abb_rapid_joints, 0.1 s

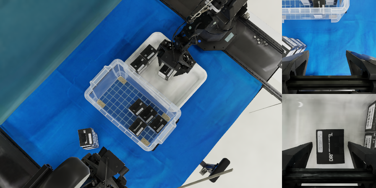R joints -7 -19 64 20 17 -28, 15 -196 51, -2 49 -87, 100 6 1, 66. L joints -29 -35 30 15 70 -32, -86 213 269, 0 -49 -87, -100 -1 0, 69. Camera -134 134 1230, 13 -15 -98, -75 -66 0
T_ROB_R: MoveAbsJ [-6.5,-19.2,64.1,20.2,16.9,-28.5], vmax, fine, tool0;
T_ROB_R: g_MoveTo 65.5;
T_ROB_L: MoveAbsJ [-29.4,-35.4,30.3,15.0,69.6,-32.4], vmax, fine, tool0;
T_ROB_L: g_MoveTo 69.2;

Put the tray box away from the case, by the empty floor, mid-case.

T_ROB_R: g_MoveTo 59.9;
T_ROB_L: g_MoveTo 69.8;
